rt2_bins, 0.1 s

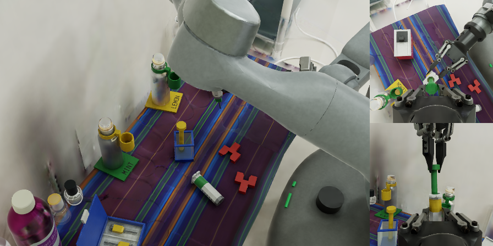R 463 -116 169, 95 28 -17, 30 -94 14, 25. L 473 -100 257, -12 -17 -98, -88 47 2, 24. Camera 141 676 1068, 29 -55 -78, -89 -46 0

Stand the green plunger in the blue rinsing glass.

0 128 128 128 128 128 128 255 129 131 142 128 128 128 255
